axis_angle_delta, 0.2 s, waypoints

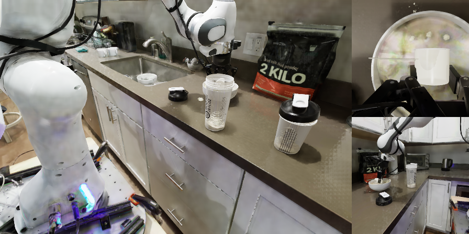R 669 29 74, 24 10 -97, 42 -91 1, 45. Camera -22 -468 387, 56 66 -51, 76 -65 -1

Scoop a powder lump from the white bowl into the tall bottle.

position: 0.7 0.1 -0.4; rotation: 0.09 -0.92 -0.38 1.8; gripper: 0.4
